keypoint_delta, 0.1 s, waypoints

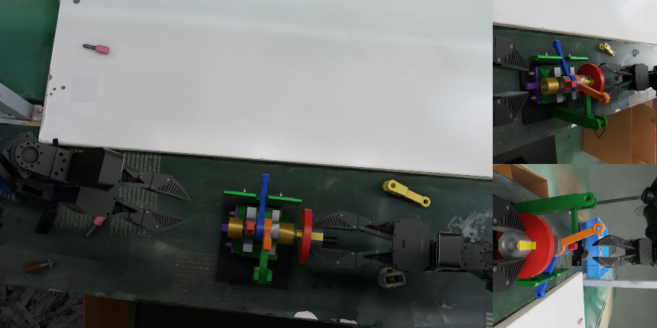R 123 830 30, -96 27 10, 12 4 99, 34. L -109 759 74, 70 70 -14, -20 0 -98, 28. Camera 893, 0 98 19, 100 0 0

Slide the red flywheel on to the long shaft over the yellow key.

R491499502505503532497501465 L500500500500500496501501505
